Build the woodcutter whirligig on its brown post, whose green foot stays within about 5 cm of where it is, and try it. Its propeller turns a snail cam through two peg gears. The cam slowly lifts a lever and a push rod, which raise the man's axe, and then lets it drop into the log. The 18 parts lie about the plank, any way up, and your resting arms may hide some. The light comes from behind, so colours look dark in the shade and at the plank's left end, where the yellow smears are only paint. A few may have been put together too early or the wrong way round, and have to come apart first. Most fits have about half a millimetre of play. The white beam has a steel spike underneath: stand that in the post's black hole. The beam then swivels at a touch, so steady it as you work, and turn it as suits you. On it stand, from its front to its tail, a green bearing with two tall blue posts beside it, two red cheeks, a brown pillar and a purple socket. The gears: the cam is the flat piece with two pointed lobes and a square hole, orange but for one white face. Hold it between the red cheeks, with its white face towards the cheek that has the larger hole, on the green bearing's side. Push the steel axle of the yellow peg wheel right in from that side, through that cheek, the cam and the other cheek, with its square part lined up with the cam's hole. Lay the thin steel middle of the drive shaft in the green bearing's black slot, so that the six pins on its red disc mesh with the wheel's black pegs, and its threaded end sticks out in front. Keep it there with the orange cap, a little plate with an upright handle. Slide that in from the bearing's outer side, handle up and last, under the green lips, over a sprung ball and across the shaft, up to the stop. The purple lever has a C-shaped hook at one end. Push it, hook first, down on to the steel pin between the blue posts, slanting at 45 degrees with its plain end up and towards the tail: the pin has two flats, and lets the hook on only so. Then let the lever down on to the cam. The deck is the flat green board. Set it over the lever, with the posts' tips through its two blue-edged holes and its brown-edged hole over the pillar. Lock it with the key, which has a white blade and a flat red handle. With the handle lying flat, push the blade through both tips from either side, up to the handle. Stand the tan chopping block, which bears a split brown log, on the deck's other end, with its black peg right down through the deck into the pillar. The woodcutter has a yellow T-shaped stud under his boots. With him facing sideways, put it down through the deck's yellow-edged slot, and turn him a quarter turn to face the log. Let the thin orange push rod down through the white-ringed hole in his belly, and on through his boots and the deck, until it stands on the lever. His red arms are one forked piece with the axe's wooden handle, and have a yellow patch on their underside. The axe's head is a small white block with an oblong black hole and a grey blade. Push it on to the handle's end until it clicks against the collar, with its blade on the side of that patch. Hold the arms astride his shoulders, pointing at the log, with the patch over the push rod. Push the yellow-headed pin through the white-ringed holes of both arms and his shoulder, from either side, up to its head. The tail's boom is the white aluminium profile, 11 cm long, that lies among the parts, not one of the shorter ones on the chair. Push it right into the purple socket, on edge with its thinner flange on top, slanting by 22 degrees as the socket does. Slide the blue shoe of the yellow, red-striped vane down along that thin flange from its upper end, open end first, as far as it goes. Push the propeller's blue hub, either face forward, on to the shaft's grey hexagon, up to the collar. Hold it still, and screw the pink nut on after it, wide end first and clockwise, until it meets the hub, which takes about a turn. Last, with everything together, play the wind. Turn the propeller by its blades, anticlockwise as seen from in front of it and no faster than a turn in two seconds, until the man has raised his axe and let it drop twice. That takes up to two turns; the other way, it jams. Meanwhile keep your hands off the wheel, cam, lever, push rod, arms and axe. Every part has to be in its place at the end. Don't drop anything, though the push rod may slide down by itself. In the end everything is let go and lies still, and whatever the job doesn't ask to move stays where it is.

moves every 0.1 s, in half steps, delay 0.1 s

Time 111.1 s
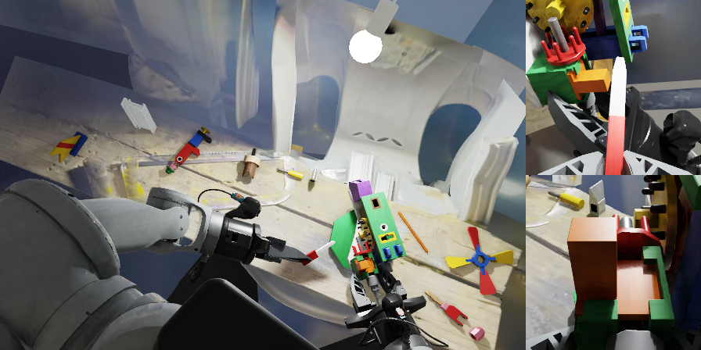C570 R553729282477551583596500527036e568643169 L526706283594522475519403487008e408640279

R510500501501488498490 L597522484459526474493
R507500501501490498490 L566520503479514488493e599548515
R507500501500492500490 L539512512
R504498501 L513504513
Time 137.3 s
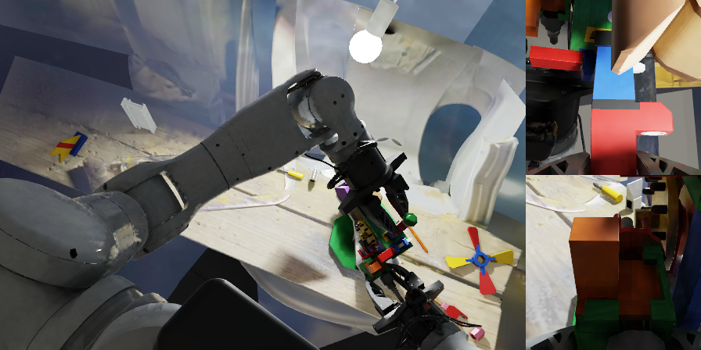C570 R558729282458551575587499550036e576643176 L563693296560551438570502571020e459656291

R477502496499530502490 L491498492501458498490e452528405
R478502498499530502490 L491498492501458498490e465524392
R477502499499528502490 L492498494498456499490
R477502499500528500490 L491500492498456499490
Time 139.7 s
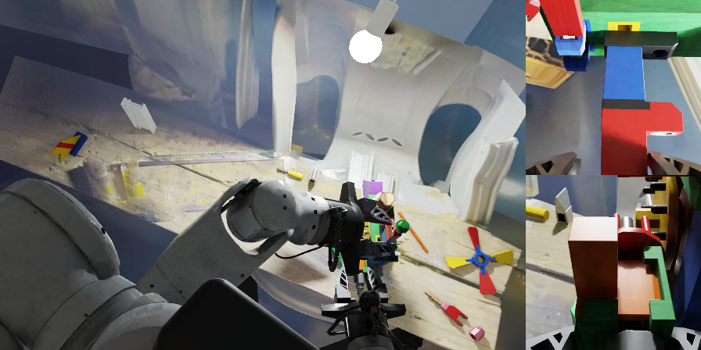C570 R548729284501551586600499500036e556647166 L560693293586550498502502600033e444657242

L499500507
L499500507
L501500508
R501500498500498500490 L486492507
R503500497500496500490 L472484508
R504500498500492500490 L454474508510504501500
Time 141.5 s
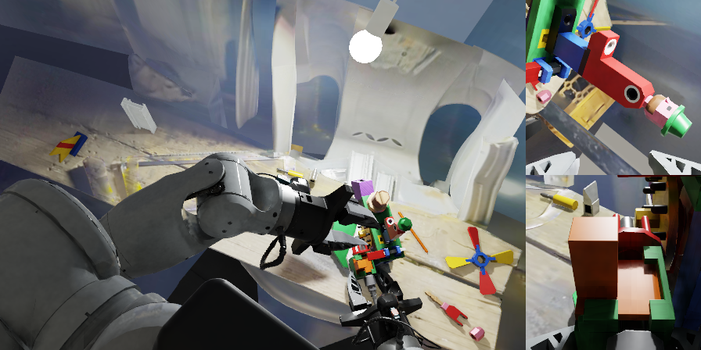C570 R552729283481551584598499522036e566644168 L547682290587548489548423541034e419651262

R507500498500490500490 L496482499553534490500
R507500498500490500490 L497484500553534490500
R507500498501490498490 L497482497554534488500
R508500499501490498490 L497482497554534488500
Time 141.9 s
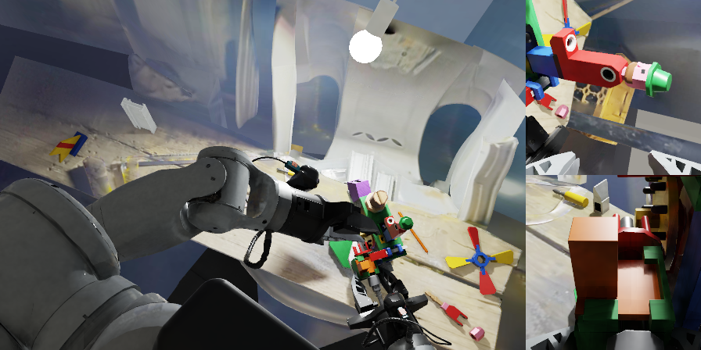C570 R554729282475551582596499529036e569643169 L545680289587547485547412496034e415648270

R508500499500490500490 L497482495553534487500
R508500499500490500490 L495482496553534487500
R508500499500490500490 L494484495553536487500
R508500499500488500490 L497484495553536487500
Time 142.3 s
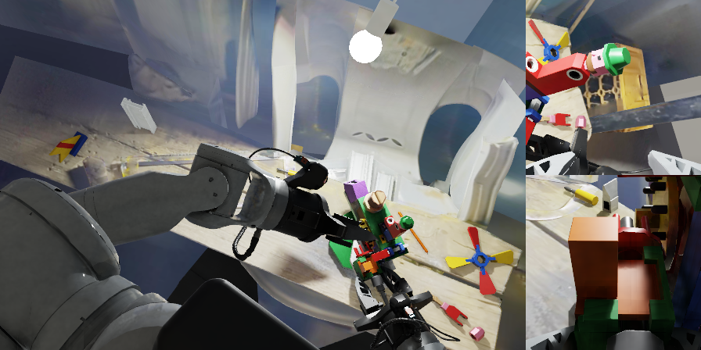C570 R555729282469551580593499536036e571643171 L544677288587546482533419453034e411644278

R510500501500488500490 L497484495551534486500e489476541
R509500502500490500490 L495482493553534484500
R507500501501490498490 L495484493553534484500
R507502501501490498490 L495484493553534484500
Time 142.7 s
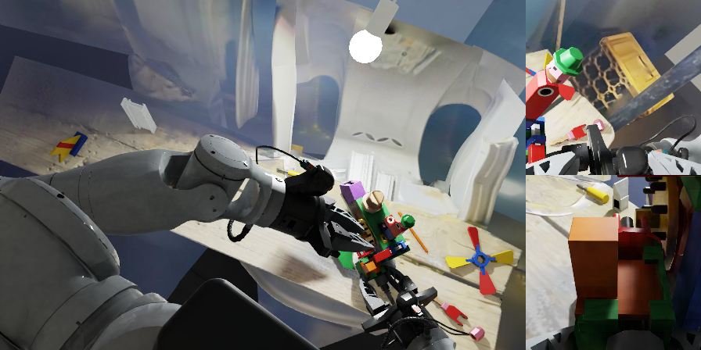C570 R556729282463551578590499543036e574643173 L543675287586545478510442420034e409638287

R507500501500490500490 L495484493551534483500
R509500502500490500490 L494484492551536483500
R509500502500490500490 L494486492553536484500
R509500502500490500490 L495484493554534482500
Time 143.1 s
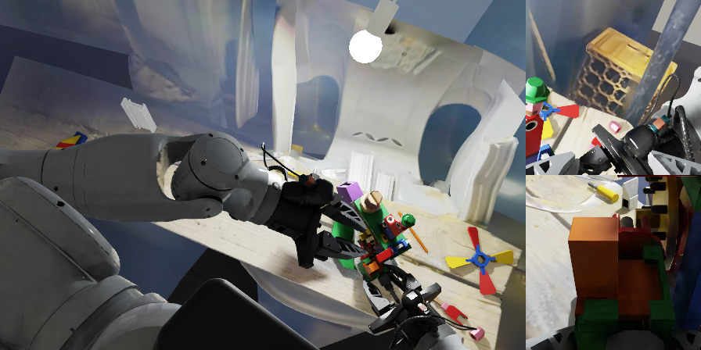C570 R558729282458551575587499550036e576643175 L542672286586544474483476404034e407632295

R510500501500490500490 L494484492552534481500
R507500501500492500490 L495488493540526487500
R504500501500494500490 L495492496528520492500
L497494497514512496500
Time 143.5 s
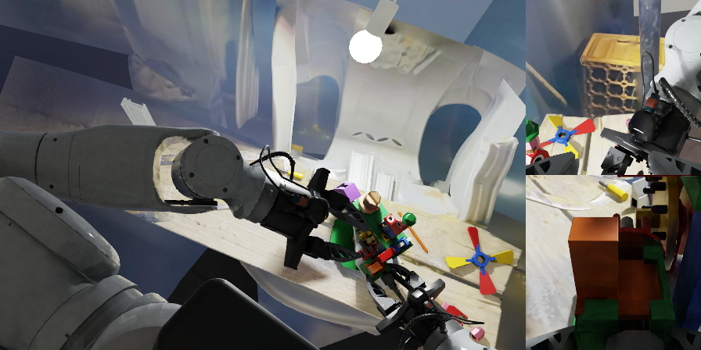C570 R559729282453551572583499555036e577643178 L540670285585544471463510407034e406627300

L500498500504504498500
Le501506493
hold
hold
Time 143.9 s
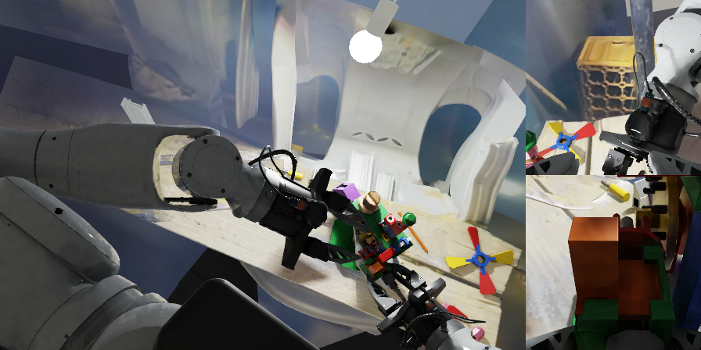C570 R559729282452551571583499556036e577643178 L540669284585544470461513409034e406627300

hold
hold
R500500500500500500516
R500500500500500500516
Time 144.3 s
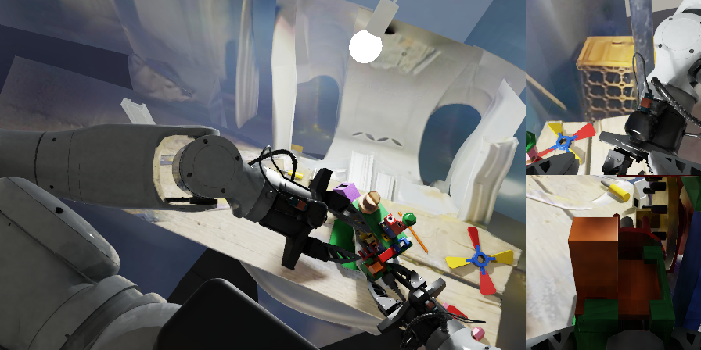C570 R559729282452551571583499556036e577643178 L540669284585544470460513409034e406627300

R502500501501500498514
R506500502
R504500501
R504500501
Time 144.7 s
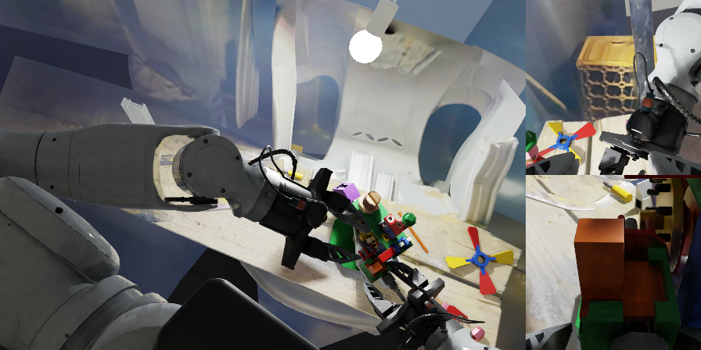C570 R559729282452551571583499556050e578643178 L540669284585544470460514409034e406627300

R504500501
R512492489
R518484479
R530466465497502497495
R536452457494502498495
